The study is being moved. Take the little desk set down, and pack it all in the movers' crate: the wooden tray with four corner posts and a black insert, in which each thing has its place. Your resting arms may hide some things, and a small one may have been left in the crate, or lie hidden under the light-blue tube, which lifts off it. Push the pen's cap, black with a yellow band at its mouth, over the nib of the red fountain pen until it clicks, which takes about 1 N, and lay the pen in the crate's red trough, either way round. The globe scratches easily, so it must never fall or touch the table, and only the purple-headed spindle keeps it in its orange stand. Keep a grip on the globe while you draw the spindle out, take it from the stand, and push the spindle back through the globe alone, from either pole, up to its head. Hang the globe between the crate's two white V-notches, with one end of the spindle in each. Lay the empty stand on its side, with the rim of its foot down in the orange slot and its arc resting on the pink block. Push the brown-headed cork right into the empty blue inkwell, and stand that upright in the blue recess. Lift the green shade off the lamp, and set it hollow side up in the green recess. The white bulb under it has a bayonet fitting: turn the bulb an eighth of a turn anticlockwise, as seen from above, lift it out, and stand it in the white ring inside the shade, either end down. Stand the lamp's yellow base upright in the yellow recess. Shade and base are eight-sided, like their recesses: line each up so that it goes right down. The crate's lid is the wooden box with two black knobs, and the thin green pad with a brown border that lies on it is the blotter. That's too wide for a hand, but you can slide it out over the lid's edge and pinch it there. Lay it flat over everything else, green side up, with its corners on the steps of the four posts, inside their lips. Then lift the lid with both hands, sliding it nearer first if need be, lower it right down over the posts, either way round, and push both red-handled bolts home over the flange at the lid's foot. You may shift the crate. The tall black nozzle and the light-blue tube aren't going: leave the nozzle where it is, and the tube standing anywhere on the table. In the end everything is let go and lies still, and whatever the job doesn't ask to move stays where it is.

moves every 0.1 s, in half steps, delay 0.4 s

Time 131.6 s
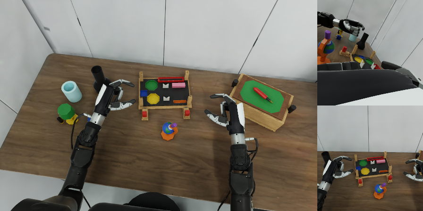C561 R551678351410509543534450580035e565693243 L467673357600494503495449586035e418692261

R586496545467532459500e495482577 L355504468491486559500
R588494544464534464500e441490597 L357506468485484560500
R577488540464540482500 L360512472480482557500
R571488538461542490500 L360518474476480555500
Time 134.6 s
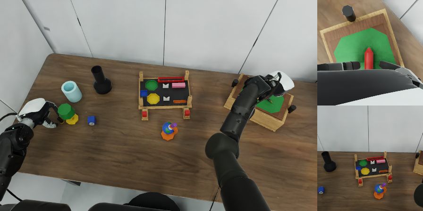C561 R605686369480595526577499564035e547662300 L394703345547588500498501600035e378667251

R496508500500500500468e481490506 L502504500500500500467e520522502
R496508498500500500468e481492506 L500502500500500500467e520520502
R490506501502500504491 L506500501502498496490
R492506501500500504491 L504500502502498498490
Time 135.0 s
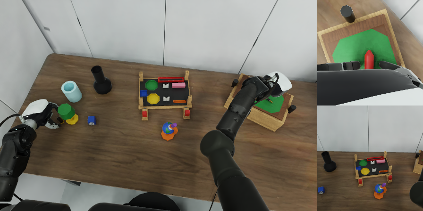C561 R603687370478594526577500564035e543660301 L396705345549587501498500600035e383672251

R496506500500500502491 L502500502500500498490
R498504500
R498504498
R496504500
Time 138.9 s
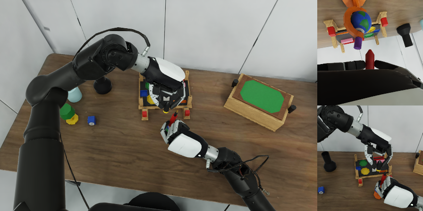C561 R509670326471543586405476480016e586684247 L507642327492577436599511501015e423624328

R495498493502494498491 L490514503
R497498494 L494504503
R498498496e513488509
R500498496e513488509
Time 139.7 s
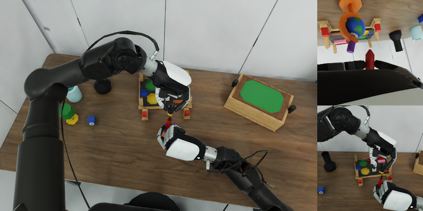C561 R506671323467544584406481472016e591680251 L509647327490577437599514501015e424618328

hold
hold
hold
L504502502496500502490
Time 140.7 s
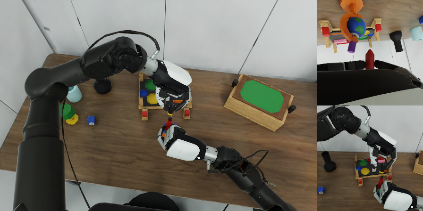C561 R506671323467544584406482473016e592679251 L509647327488575435599516500015e425617329

hold
hold
hold
hold
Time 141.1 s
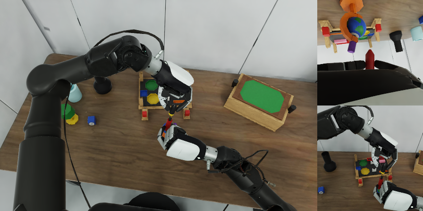C561 R506671323467544584406482473016e592679251 L510648328486574434598518500015e427615329

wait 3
L500502500500500498490
L500502498502498496490
L498508498
L494514499
L494516503e492492499
L496514500e492490499
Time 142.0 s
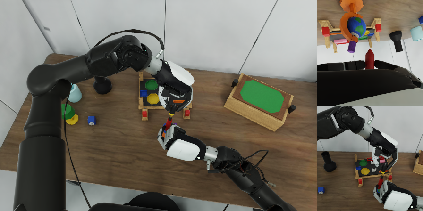C561 R506671323467544584406482473016e592679251 L510648328487574434598518500015e427615329

L494514499
L496508498
L496510498
L496514498
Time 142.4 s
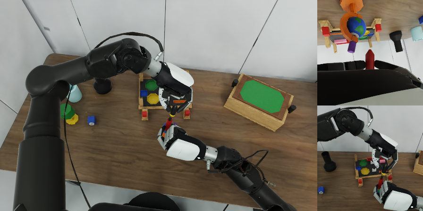C561 R506671323467544584406482473016e592679251 L510650328488574433599517501015e426616329

L496516498
L496518496
L496518496
L496516498
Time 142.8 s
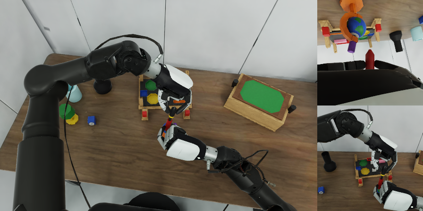C561 R506671323467544584406482473016e592679251 L510651327488574434599517500015e425616329

L496516496
L496518496
L496520496
L496516496
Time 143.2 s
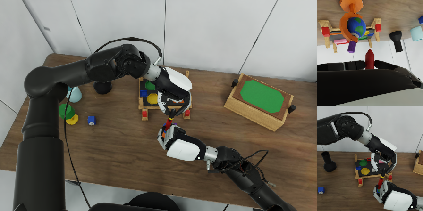C561 R506671323467544584406482472016e592679251 L510654327488574434599516500015e424617329

L494512497
L494512497
L492512497
L492514497
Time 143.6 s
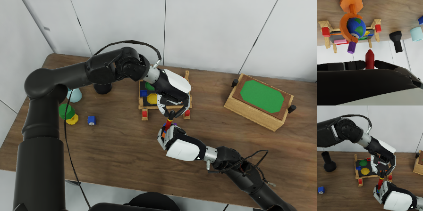C561 R506671323467544584406482472016e592679251 L509656326488574434599517500015e424619328

L492514497
L492514497
L489516495
L489518495
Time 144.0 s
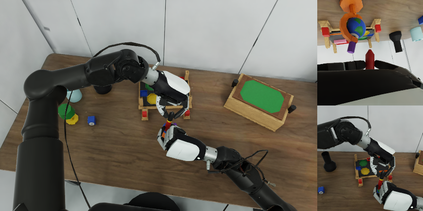C561 R506671323467544584406482472016e592679251 L509658326489574434599516501015e423620328

L487520495
L500500500500500500490
R500496500 L500500500
hold
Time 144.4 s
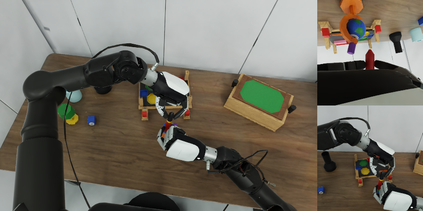C561 R506672323467544583406482472016e592679251 L508658326490575434599515501015e422620328

L496506498
L496506498
L496506498
L496506498500500502534
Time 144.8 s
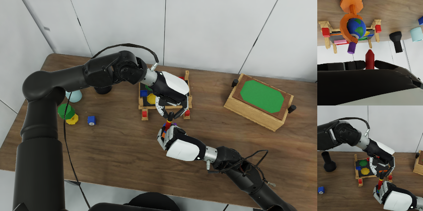C561 R506671323467544584406482472016e592679251 L509658326490575435599514501015e422621328

L496504498500500500534
L498504500500500500519
R500506498 L502498502500500498506
R500508498 L502496502
R498506500 L502496502
R498504500
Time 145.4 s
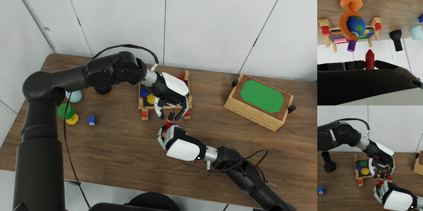C561 R506670323467543584406481473016e592679251 L508659326489574434599515501035e422621328

R500502498 L502478516502500496500
R502500498 L502456532501498494500
R502500498 L488442536503494477500
R502498498 L475432531508492463500
R508504533487514508490e498498514 L453444526511486456500
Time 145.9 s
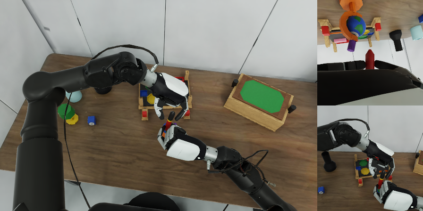C561 R506670323467543584406481473016e592679251 L508659326489574434599514499035e420621327

R516510571475528513490e483506524 L436464519513484454500
R514516605468536520490 L420500523518478468500
R510518624465542528490 L413528528520474480500
R503520633460546535490 L416544522519474490500e413544429
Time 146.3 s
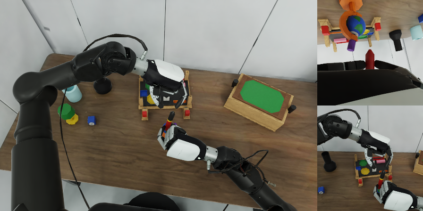C561 R507670324468544584406480474016e592679252 L506647332505578438600496503035e414621325

R497522633456548539490 L419552517518474496500e426540430
R491518630453548544490 L425552515518472500500
R486518626451548546490 L425554517519472504500
R483516619449546546490 L427554514519472506500
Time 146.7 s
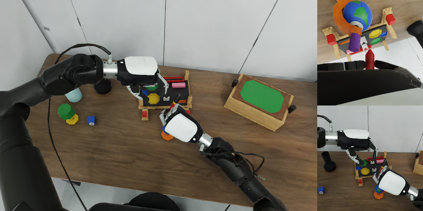C561 R511676346483564575409461512016e580683259 L491648338531584455595473515035e394628313

R479516613447544544490 L427554512519472508500
R479512603444542543490 L427554510517472510500
R479508595442542543490 L428552508517472512500
R479500585442542541490 L430550506515472512500
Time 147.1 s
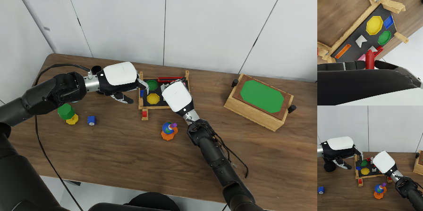C561 R510682368484581557430450552016e561685269 L480656341536589473592470526035e383633302

R480496575442540539490 L436548501513474511500
R480498557450536534490 L442542501511476509500
R485502544457532527490 L448540500507478509500
R487512526474518515490 L454534499505480509500e490532463
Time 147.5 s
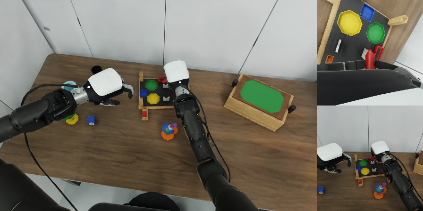C561 R509688386472592527466465587016e541676286 L466665346533594495588471539035e376634292

R491516513489506505490 L460530499505482507500e494538462
R493514505 L470524497504484502500
R496516500 L477524495502488502500
R494508501 L483516496502492502500
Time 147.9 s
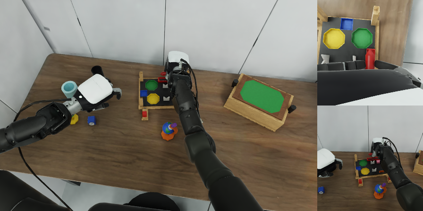C561 R507692396456590503494493600016e530658301 L455671347526596509582473550035e372636284

R496504500 L490510499500494502500e506536479
R494498503 L496506498e506534483
R494498503e488498497 L502504498
R494496501e488500497 L502504498
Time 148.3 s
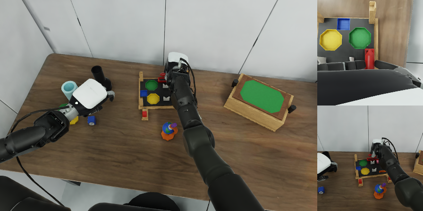C561 R507695397455589501496497600016e528654303 L449675348521597515578474556035e371641279

R490496501
R494498501
R498496500
hold
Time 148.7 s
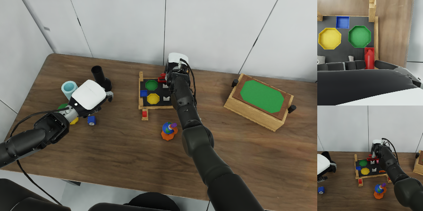C561 R507696397455589501497497600016e528653303 L448676348520597515577474558035e371644277

hold
hold
hold
hold
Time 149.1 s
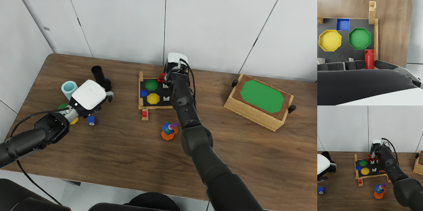C561 R506696397454589501496496600016e527653303 L448676348520597515577474558035e371645277

R500506500500502502490
R498512500
R500516498498504504490
R500516496
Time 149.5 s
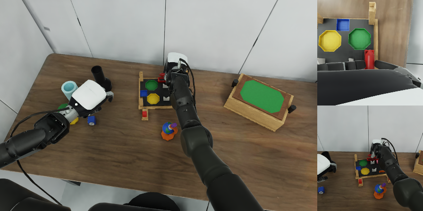C561 R506695397454589502496496600016e527653303 L448676348520597515577474558035e372645277

R498512498
R498512500
R498508500
hold
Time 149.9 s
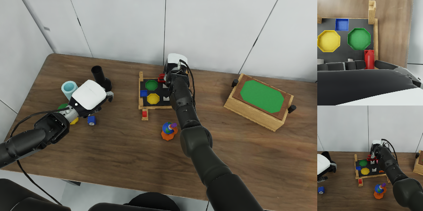C561 R506697397453588502497496600016e527653303 L448676348520597515577474558035e372645277

R500496502
R500496502
hold
hold
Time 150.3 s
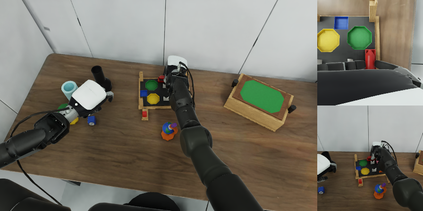C561 R506700396453588501498497600016e527653303 L448676348520597515577474558035e372645277

R500498502500500500522
R500498502500500500522
R500498502502500500511
hold
R502504498
hold
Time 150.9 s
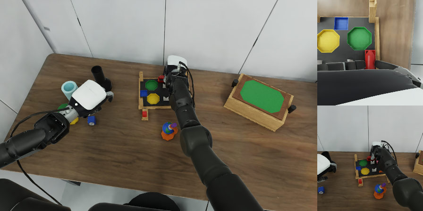C561 R506699397453588502498497600020e526653303 L448676348520597515577474558035e372645277

hold
R509474495500498502500 L494508497508504503508
R517444494500498504500 L487518495515510508508
R555432474518490520500 L479532488517512512506
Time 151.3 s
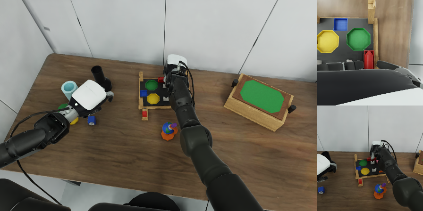C561 R506698397453588502498496600024e527653303 L448676348520597515577474558036e371645277

R591438451532480537500 L468542487522512516500e493522453
R628468419536484530500 L468548484524512517500e496528446
R644494403532492516500 L468552482522510516500
R621504392529492505500 L467550480522508516500
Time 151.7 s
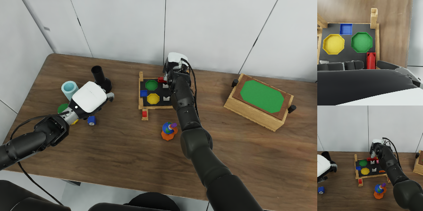C561 R506688395446584503492491599025e531660298 L448677347518595526582471550039e371646273

R608506387526492497500 L465548480522508518500
R597508382521494494500 L467548478522508520500e503524451
R593516379517496490500e593550379 L465548478522508520500e505528451
R591520377513496486500e604536373 L467548476518508518500
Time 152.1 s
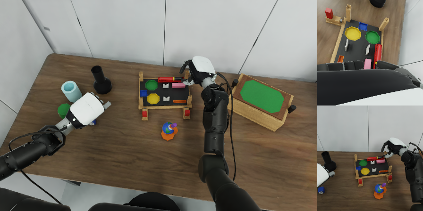C561 R528681380432572515484466593025e546678282 L442683345509589544590474536039e370649265

R586524373508494481500 L465544478519510522500
R580522372503494477500 L468536482516510520500
R576520371503494475500e600490366 L470534483514510521500e504516467
R576518371499492472500e613470362 L474532487510508519500e509520469
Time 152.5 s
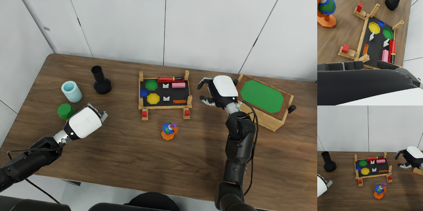C561 R544681358434571522478453586025e560688262 L437692341500581559595482524039e370652258

R574522369492490469500 L477530491506504513500
R565520380488490469500 L484526500505504507500
R556514391489490471500e590428391 L489522507503502506500
R546510412489492475500e588422409 L493516513
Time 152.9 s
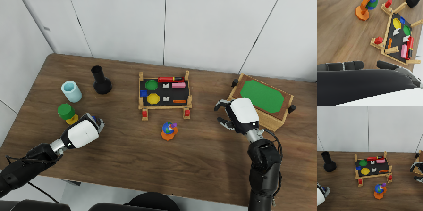C561 R556682337442578522469453582025e576689241 L432697338494573568599494515040e370653254

R540512423487492477500 L497510512e514526496
R524510447488494483500 L501506510e515526494
R516506464493496489500e541448467 L501506510
R508502481497496494500e532462480 L500504504
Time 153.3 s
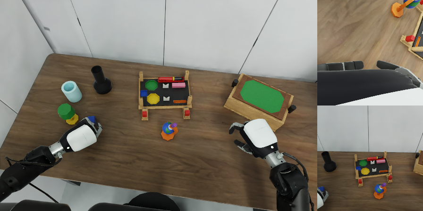C561 R568684316456589515455464582025e592680221 L429702338491571570599500513040e371656252

R505504489
R500502496
hold
hold
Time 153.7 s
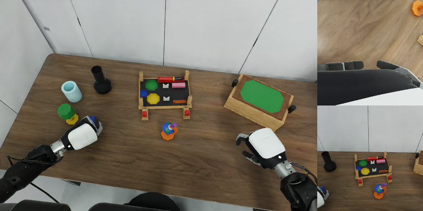C561 R573685307465593509449473582025e601670212 L429703340491571570599500513040e373659251

hold
L499506506
L497512512
L498512514
L500510514
L501508510
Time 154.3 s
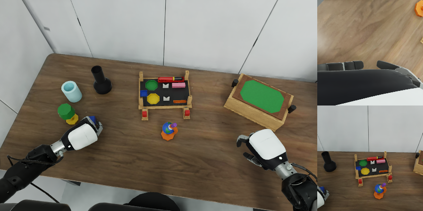C561 R573686307465593508449474582025e603668211 L429704340491571570599500513040e373660252

L501510508e512516499
L501512508e512518501
L501510506
L498502504500498500460
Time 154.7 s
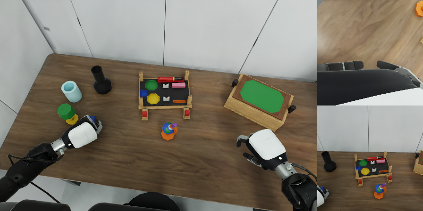C561 R573686306465593508449474582025e603668211 L428706343490570571599500514040e375662253

L500498502500500500460
L500498502500500500479
L500500502500500500479
L502498502500500500479
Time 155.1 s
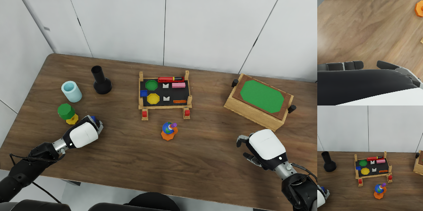C561 R573686306465593508449474582025e603668211 L428708343491571570599500513033e376663253

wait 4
L502472502495496493490
L504442504488490487490
L517448508475478471490
L527470511461468454490
L538488512450466449490
L544492511448468448490
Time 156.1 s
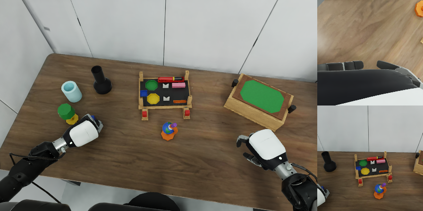C561 R573686306465593508449474582025e603668211 L428706344491574567599497517027e376663253

L546484513444472452490
L546480515442474452490
L548474515441480456490
L546472515437484459490
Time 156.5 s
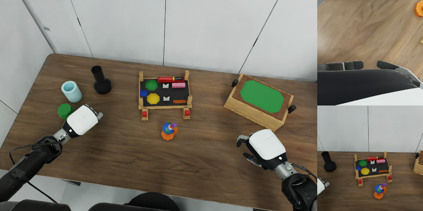C561 R573686306465593508449474582025e603668211 L433702346508594534584476548027e377664256

L540468514435490463490
L536466514434492465490
L522492516449494474490
L516516516466496482490
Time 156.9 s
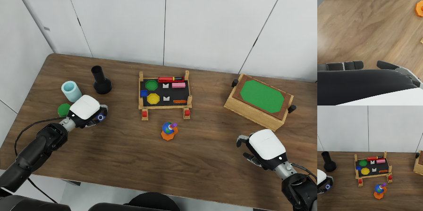C561 R573686306465593508449474582025e603668211 L443700345537592489567481571027e381666265

L509530509481498490490
L506532501492500497490
L504518500
L502508500
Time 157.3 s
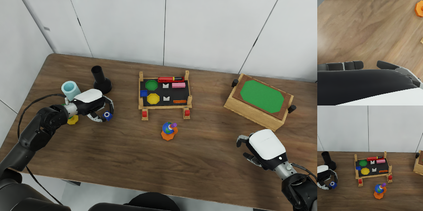C561 R573686306465593508449474582025e603668211 L448697346554575461562495578027e383665275

hold
hold
hold
L500508500498500502490
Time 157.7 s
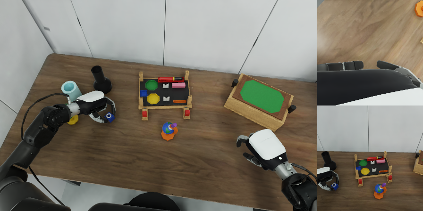C561 R573686306465593508449474582025e603668211 L448702346556570456562499578027e386667277

L502514498498502502490
L504514498498504502490
L502510500
L502506502
L500506502
L500508500
